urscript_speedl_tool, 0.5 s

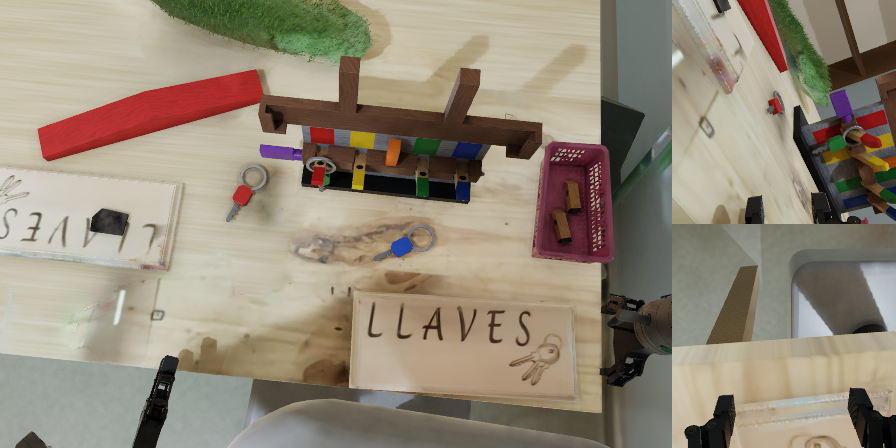R 348 793 69, 1 100 0, -14 0 -99, 72. L -210 788 37, 20 12 97, 35 -94 4, 31. Camera 841, 0 96 27, 100 0 0

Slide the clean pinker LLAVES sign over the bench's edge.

speedl(in_tool([-0.001, 0.001, 0.000, 0.00, 0.00, 0.00]), a=5) # right
rq_move(1) # right
speedl(in_tool([-0.046, -0.046, -0.059, -0.06, 0.46, -0.44]), a=5) # left
rq_move(109) # left
